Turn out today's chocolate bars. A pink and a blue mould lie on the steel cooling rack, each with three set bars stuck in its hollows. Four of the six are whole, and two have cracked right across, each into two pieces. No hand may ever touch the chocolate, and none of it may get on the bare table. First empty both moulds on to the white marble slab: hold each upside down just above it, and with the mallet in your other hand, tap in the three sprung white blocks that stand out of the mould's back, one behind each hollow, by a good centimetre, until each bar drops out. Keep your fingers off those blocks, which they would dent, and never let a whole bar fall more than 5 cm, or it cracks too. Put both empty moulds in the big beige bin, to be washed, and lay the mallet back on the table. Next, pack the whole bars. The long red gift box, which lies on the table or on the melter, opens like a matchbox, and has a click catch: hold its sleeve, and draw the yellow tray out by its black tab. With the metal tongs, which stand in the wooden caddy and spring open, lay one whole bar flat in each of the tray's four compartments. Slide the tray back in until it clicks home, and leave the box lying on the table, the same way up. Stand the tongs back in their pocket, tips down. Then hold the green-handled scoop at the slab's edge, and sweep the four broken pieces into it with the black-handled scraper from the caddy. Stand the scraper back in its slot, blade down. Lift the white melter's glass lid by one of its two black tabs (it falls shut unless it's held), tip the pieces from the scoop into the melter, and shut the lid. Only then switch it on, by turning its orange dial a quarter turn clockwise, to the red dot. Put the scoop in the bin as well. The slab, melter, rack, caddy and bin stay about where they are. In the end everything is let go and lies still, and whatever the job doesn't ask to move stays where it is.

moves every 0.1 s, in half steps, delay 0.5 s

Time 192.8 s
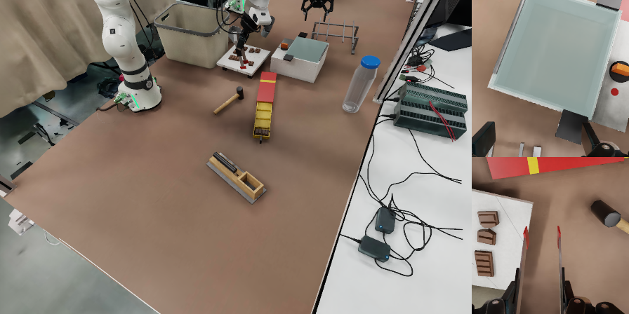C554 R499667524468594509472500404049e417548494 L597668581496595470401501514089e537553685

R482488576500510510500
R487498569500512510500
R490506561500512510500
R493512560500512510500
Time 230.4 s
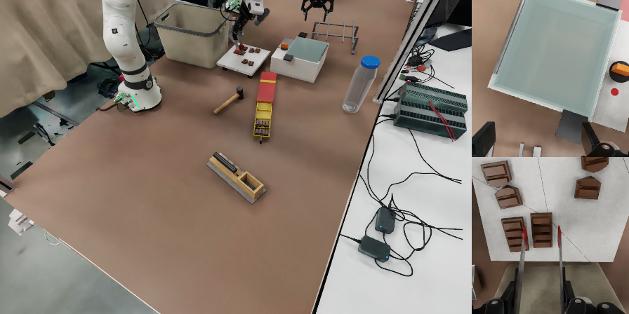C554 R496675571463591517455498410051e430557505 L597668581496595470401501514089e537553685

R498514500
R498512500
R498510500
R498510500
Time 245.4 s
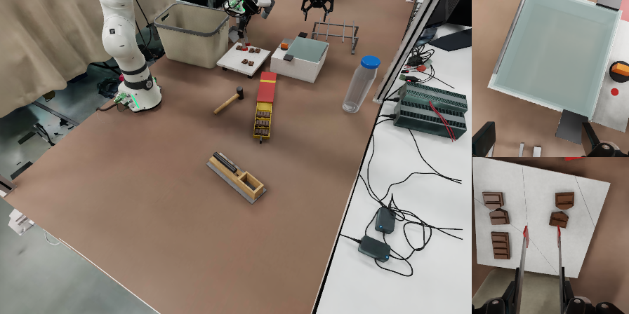C554 R502664557469594511469501405049e425553501 L597668581496595470401501514089e537553685

R499528544500506512500
R500532536500506512500
R503532533500506510500
R505528533503506509500
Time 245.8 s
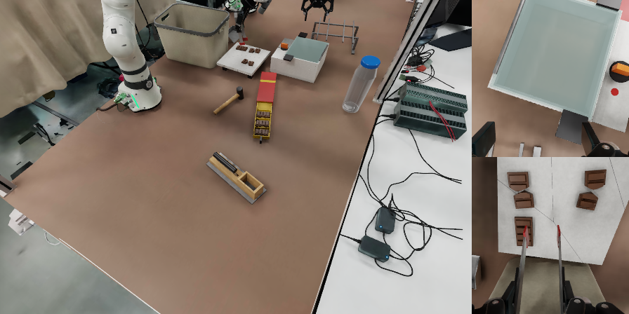C554 R500664571467593513466501406049e428555504 L597668581496595470401501514089e537553685

R505524533503506507500
R505522533503506507500
R505522533501506506500
R505524533501506506500
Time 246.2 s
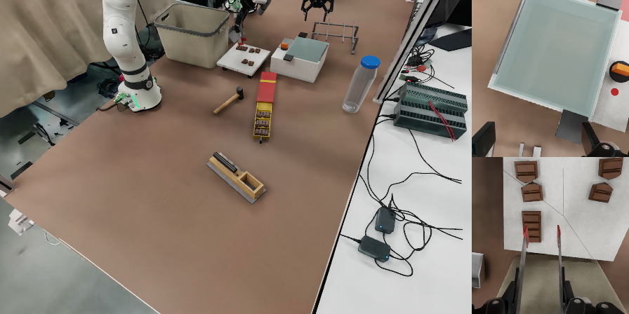C554 R499668575464593512466499406049e431558506 L597668581496595470401501514089e537553685

R507520531501506506500
R508516528501506504500
R508510526501506504500
R508506524501506504500
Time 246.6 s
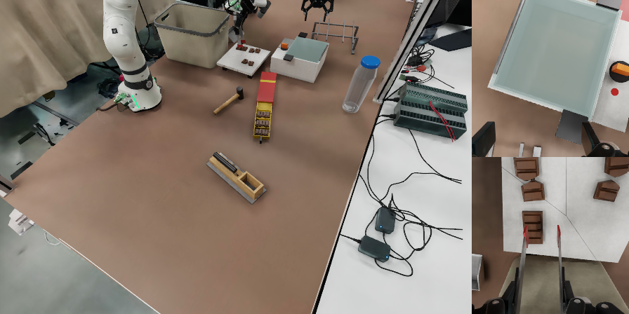C554 R498671576463592513465499406049e433559507 L597668581496595470401501514089e537553685

R508504524501506504500
R506504523501506504500
R505506519501504504500
R504506513
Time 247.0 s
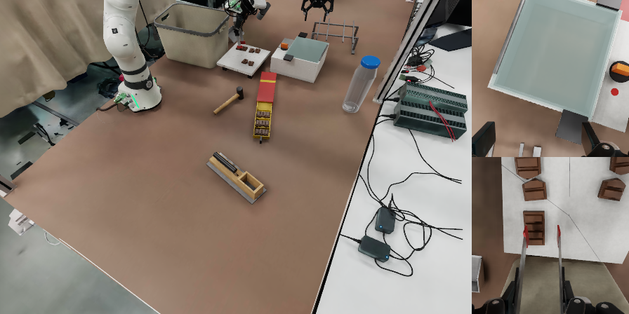C554 R498673577462592513465499406049e434560508 L597668581496595470401501514089e537553685

R501504506
hold
R496496497
R494494497
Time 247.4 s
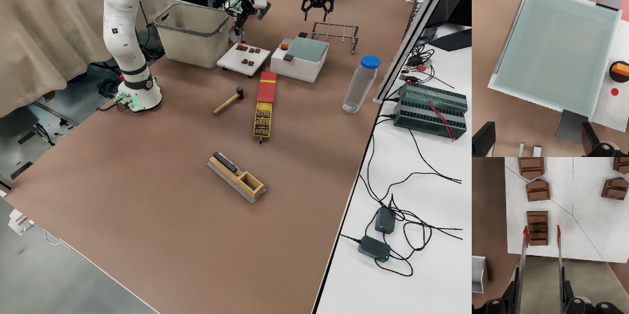C554 R499673579462592514463499407049e434561508 L597668581496595470401501514089e537553685

R495494495
R495494495
R495496495
R497496495
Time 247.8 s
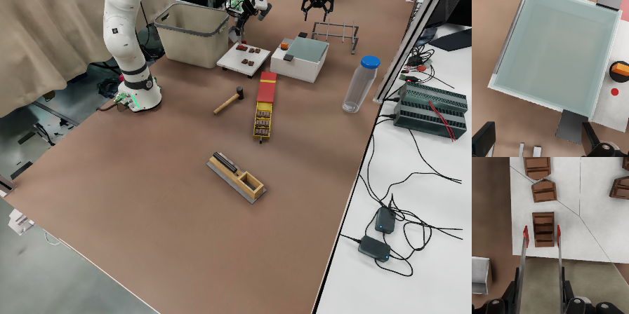C554 R500675581462591515462499407049e436562509 L597668581496595470401501514089e537553685

R497498495
R499498496
R499498496
R498504498
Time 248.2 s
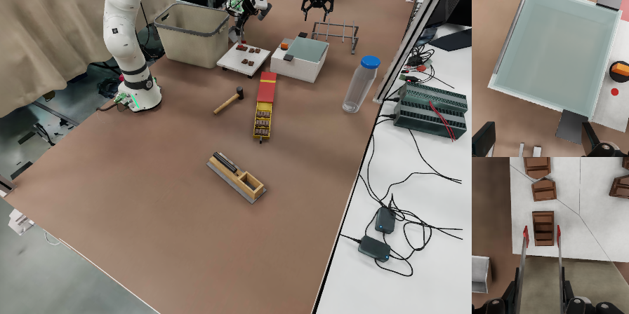C554 R499674581461591515462499407049e436562509 L597668581496595470401501514089e537553685

R498512498502500500500
R498518498
R498522498
R498528498
R500532500
R502532500
R504530501
R506526501
R508522501
R508520501503500494460
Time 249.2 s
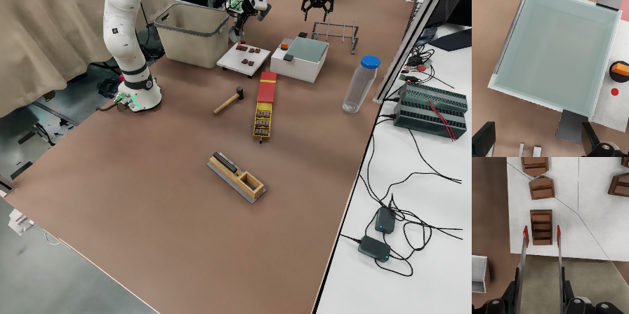C554 R499675581460591514463498407049e436563509 L597668581496595470401501514089e537553685

R510518502503500494460
R506516501503500496460
R504516501503500496460
R502512498502498498460
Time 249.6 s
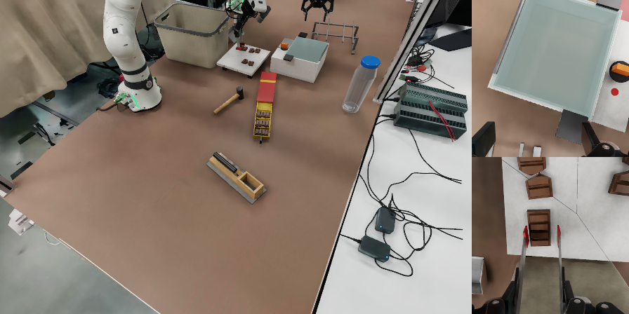C554 R498677580459590514463497407049e437563509 L597668581496595470401501514089e537553685

R502508498502498498460
R502504500
R502504500
hold
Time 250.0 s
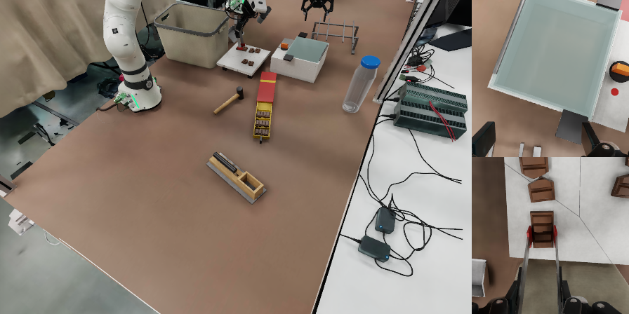C554 R499678581461591515462499408044e437563509 L597668581496595470401501514089e537553685

hold
hold
hold
hold
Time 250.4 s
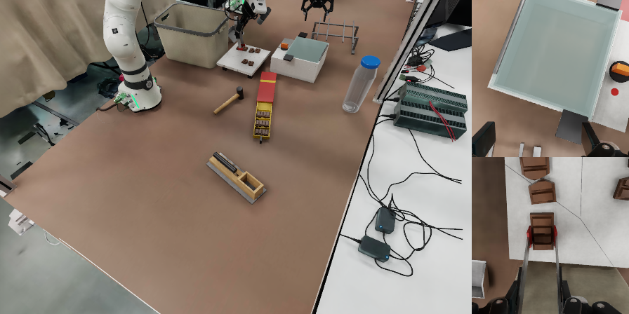C554 R499678581461591515462500407044e437563509 L597668581496595470401501514089e537553685

hold
R500482500
R500462500
R506438475498498498490
R510412449499494496490
R515414419497494495490
R510424398494492497490
R504442387494492499490
R500460385492490499490
R500468385492490499490
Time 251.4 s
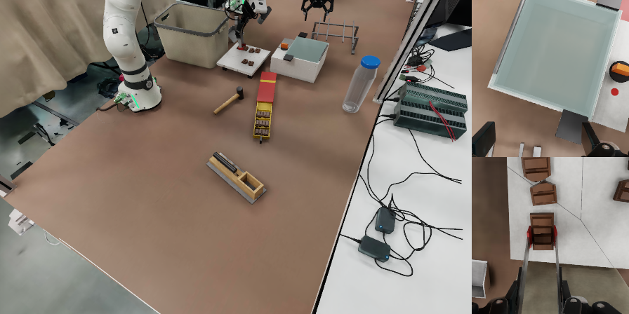C554 R500677580462591516463501407044e437562508 L597668581496595470401501514089e537553685

R498472386490490498490
R500472387490490498490
R500472387490490496490
R499472389490490496490
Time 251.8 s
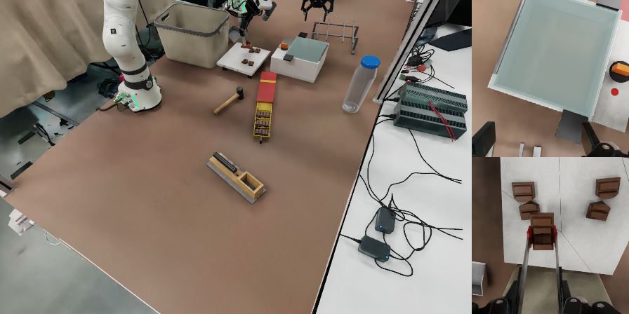C554 R505670569465592517464504407044e433559504 L597668581496595470401501514089e537553685

R501474389490490496490
R503476389490490496490
R505476391490490496490
R507478392492490497490
